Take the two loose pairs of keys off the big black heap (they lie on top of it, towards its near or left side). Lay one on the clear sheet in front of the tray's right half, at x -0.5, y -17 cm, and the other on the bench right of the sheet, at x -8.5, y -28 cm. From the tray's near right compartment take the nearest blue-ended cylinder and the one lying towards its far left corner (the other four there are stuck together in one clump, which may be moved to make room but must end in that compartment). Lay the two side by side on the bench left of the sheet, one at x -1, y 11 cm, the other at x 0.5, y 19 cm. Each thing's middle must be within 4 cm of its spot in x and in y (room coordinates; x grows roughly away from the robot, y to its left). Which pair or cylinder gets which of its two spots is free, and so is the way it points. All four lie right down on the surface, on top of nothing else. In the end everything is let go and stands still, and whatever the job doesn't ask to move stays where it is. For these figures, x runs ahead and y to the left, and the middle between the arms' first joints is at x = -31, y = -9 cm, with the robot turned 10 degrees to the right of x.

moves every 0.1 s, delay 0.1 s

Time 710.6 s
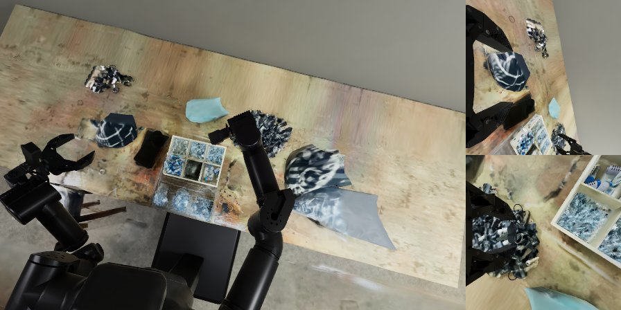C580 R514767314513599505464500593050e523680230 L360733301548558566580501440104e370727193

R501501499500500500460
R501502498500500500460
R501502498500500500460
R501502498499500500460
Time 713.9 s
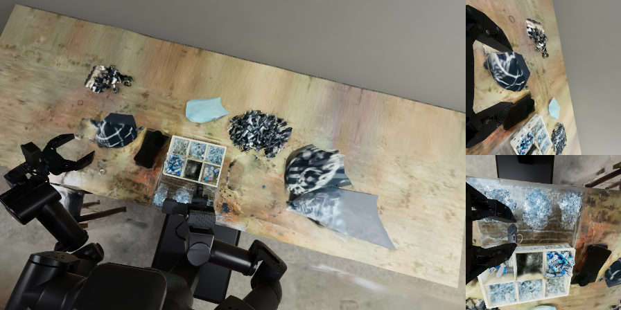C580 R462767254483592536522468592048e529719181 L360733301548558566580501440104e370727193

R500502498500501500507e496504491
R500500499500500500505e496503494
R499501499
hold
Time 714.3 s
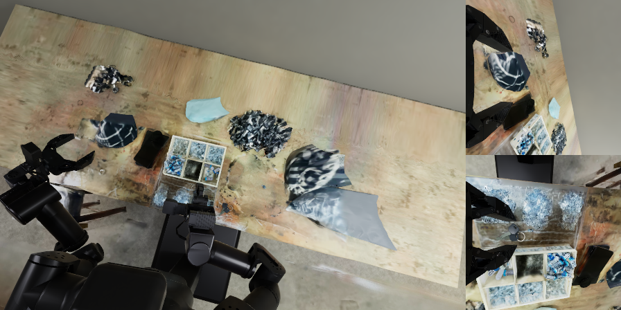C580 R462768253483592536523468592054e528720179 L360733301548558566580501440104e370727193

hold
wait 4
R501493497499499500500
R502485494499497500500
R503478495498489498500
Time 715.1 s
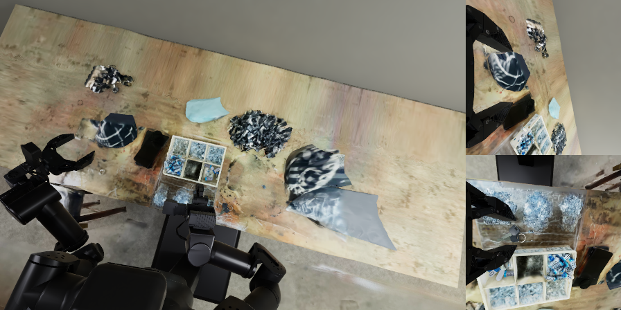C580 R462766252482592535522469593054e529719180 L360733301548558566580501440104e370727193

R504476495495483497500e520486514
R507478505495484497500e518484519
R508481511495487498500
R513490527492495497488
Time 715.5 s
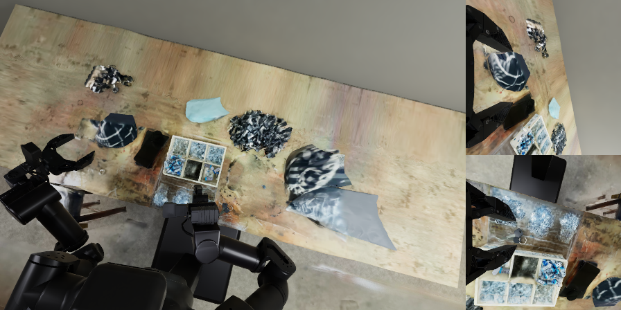C580 R463758250478595520497479598054e535713188 L360733301548558566580501440104e370727193

R517499541489502496488
R516502548490505496481e493479550
R515502548490505496487e493474549
R513500538493504496488
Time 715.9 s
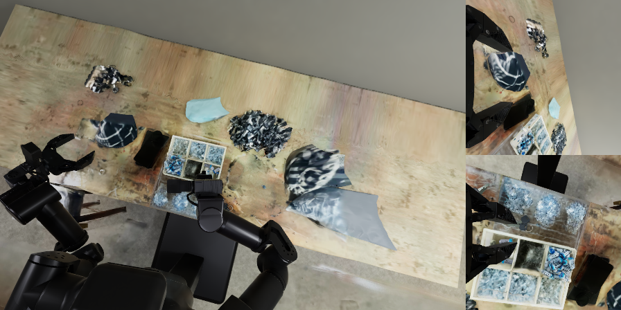C580 R468759263482598505500495600039e534708200 L360733301548558566580501440104e370727193

R508499527496502497493
R503500512
R501499505e502492507
Re503494505
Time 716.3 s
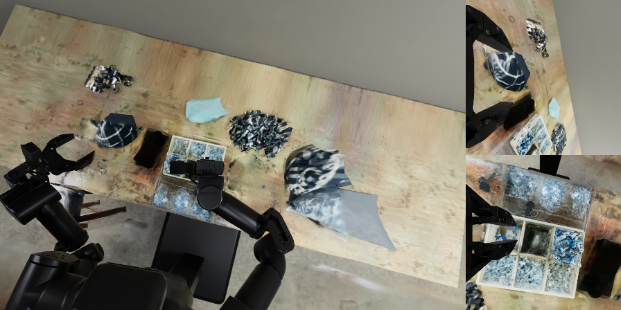C580 R471760271485599500502501600030e531703210 L360733301548558566580501440104e370727193

R502499502
hold
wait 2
R503500499
R506501497
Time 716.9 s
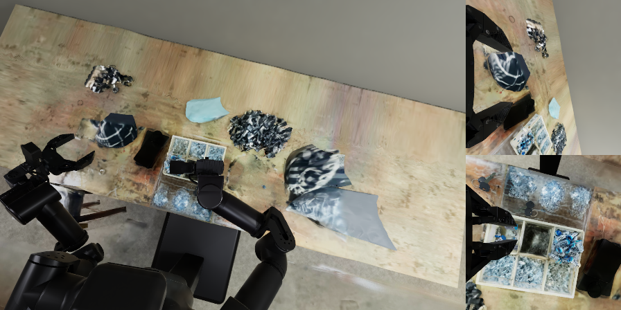C580 R472759272486599500502500600030e532702210 L360733301548558566580501440104e369727193

R504504498 Le486496492
R501506499e506491505 Le481495489
R499509500e506490506 L498502497
R503509502 L499502498
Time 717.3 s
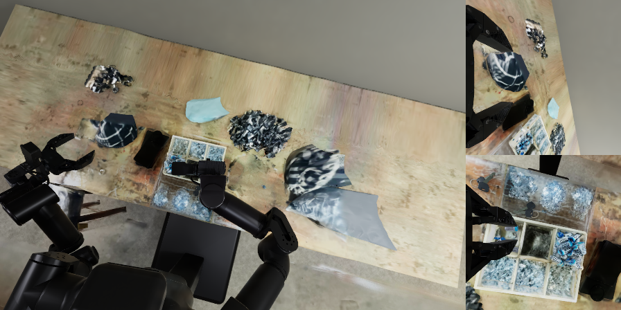C580 R472761271485599500502501600030e534701210 L360733301548557566580501440104e366726191

R501510500
R500510499 Le484494491
R500507500500500500494 Le482493490
R499503501500500500494e502494505 L498503497
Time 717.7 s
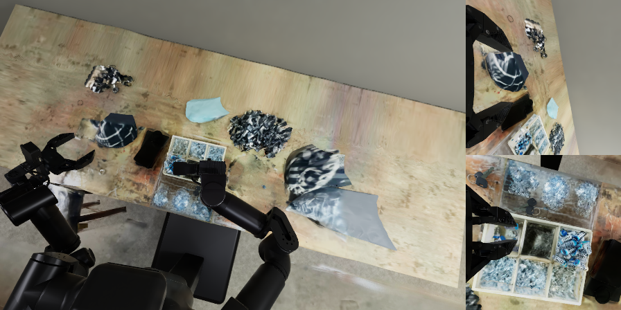C580 R473765272486599501503500600029e534700210 L360733302548557566580501440104e363725188

R499501500499500500472e503492506 L509503496500504506500
R502498502500500499474 L518503494501508510500
R501500501500500499483 L533505489502516517500e477489484
R501500501500500500487 L542508486503522523500e468484485
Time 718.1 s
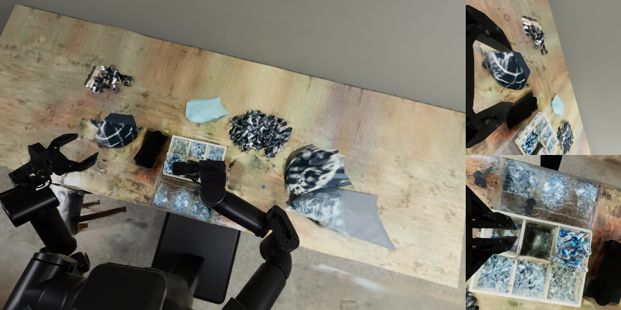C580 R472765272486599500502501600014e535698212 L367734300547563562572514432104e357722186

R501489501500500500487 L550510482502527526500
R501477501500500500487 L553511481501528526500
R502464502e509477512 L559511481499530524500
R502458503e511471515 L563511480497532522500
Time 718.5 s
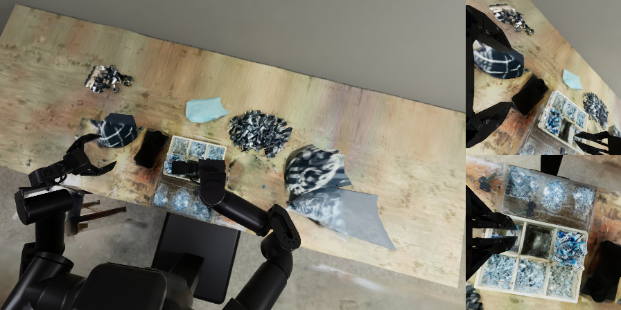C580 R472760271486599498502502600014e536696213 L385737294543577548538533413104e346716187

R513463502 L563509482495530519490
R523473498 L564508484493527517490
R542486491501499500490 L565508488491523515482
R554494488502497500490e541482464 L565506491490520512486
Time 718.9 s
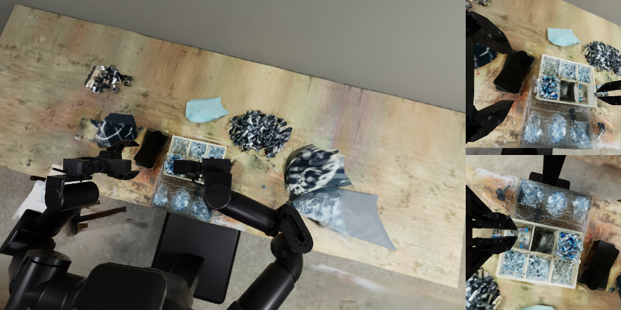C580 R481746269486599499500501600014e546686210 L414745284533593517488522403093e341709214

R562499485e542480457 L567505493488516510479e548491577
R564497485501498499490 L568506492485512509485e558487572
R564497485 L567505494484508509476
R564499485500498500490 L569506494483505509482
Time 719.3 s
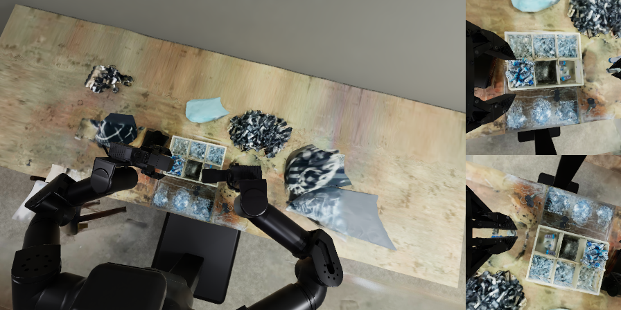C580 R503746264486599500497500600014e559680196 L436750278523597492471498404073e358706239

R564499485501498500490 L567506494483502510472
R565499485501499499490 L566507493482499511480
R559499485 L559507494484499510476
R553499487500499499490 L552506494487499508484
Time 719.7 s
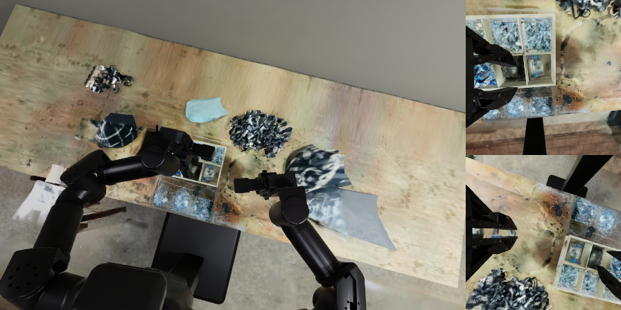C580 R531746258486599500493499600014e568671178 L465756274508592461473464411042e390695256

R538499491 L537504495491499506486
R526500495 L525502496494499504492
R511500498 L512500499497500502495e519487501
R504500499 L504499500e506491503
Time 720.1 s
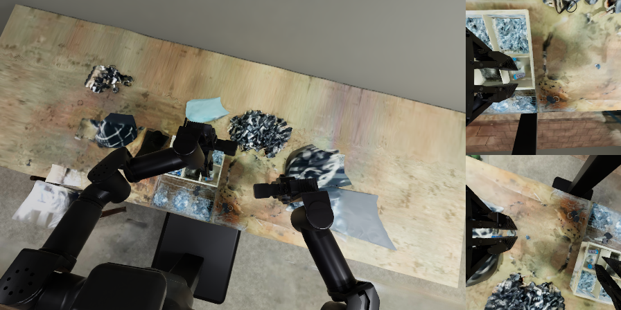C580 R542746255487599500492499600014e570667172 L476758271503587451477453415029e408690256

L499498504
L500499502
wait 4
L499509497504500501500
L498518493508500502500
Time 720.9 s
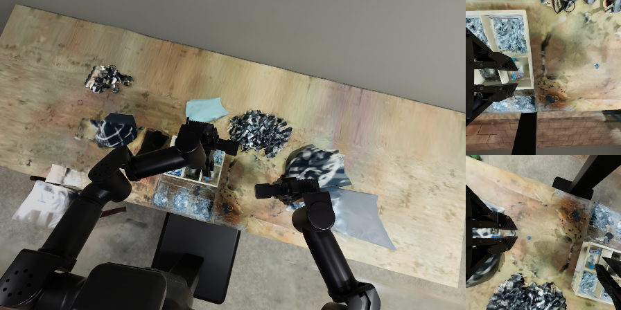C580 R542746255486599500492499600014e570667172 L476758273502589454477456413028e409689257

L496525487509500503500
L495527486509500503500e493508498
L497522488505500501495e495503500
L497515494502500501495
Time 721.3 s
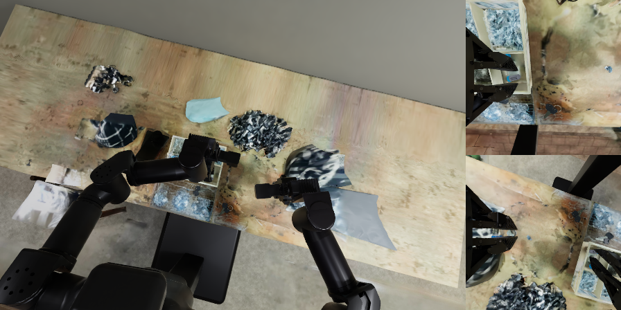C580 R542746255486599500492499600014e570667172 L475768267500594465478465409027e407692255

L498507499
L498504498
L500501501503500499500
L500501503505500499500
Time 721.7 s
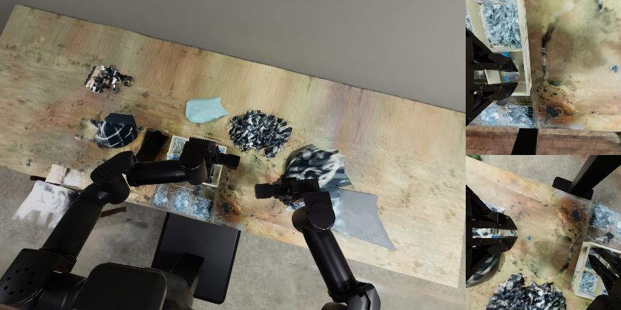C580 R542746255486599500492499600014e570667172 L475769268500595467479468408024e406693255

L500501504508500498500
L500501505511499498500
L499497500506500499500e493498504
L498494498e496493505
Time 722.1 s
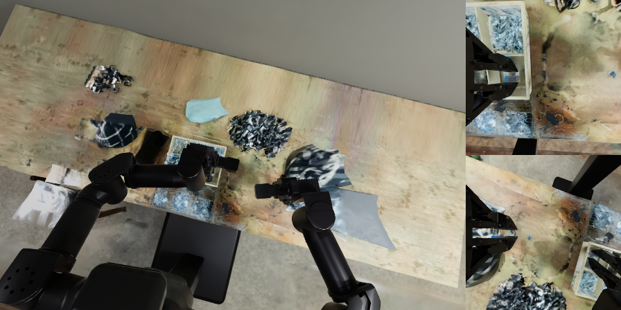C580 R542746255486599500492499600014e570667172 L475769269502597478478479405024e404693256

L498490505
L499491504
L499495501
L499498501
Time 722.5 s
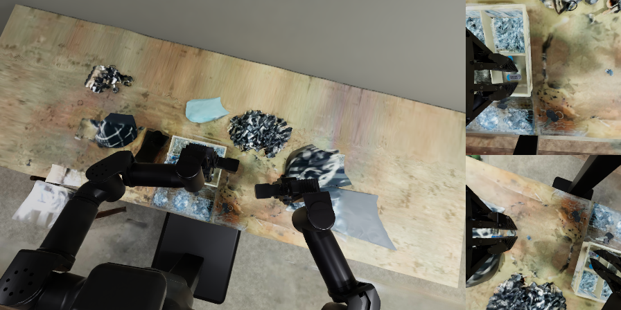C580 R542746255486599500492499600014e570667172 L475766270502598478478479405024e404691257

hold
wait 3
L500502499503501499500
L501504498506503498500
L501508495504503499500
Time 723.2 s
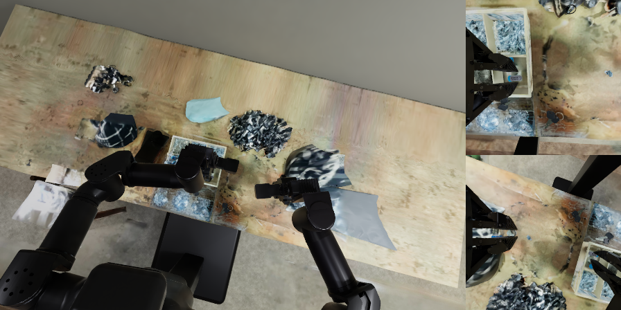C580 R542746255486599500492499600014e570667172 L475766271503598482477483404024e403691257

L499511495502502499500
L500511497
L500510496
L500506498
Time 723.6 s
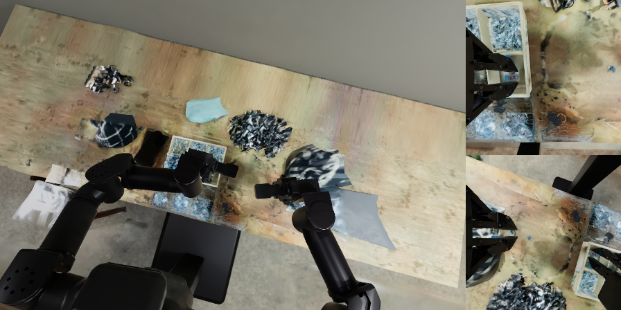C580 R542746255486599500492499600014e570667172 L475770270503599485474486404024e402694256

L501502498
L501501498500500500494
L501501498500500500494
L501501499500500500495
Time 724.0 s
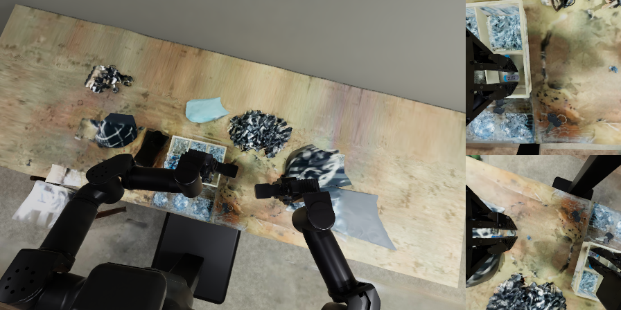C580 R542746255486599500492499600014e570667172 L475770270504599485474486404020e402694255

hold
L501501499
L501501498
L500501498
L500501498
L500501499
L500502499500500500481
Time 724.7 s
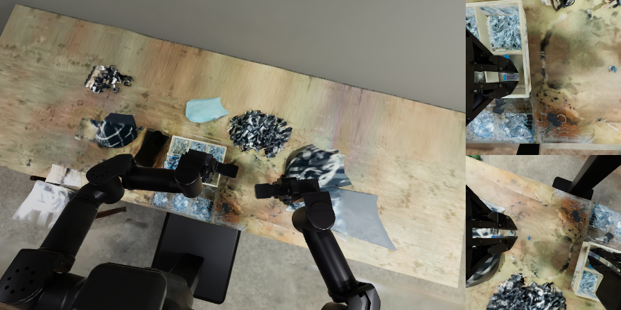C580 R542746255486599500492499600014e570667172 L475770270504599485474487404018e402694255

L500502499500500500481
L500502499500500500486
L500502499500500500486
L500502499500500500486
L500494500
L500487501
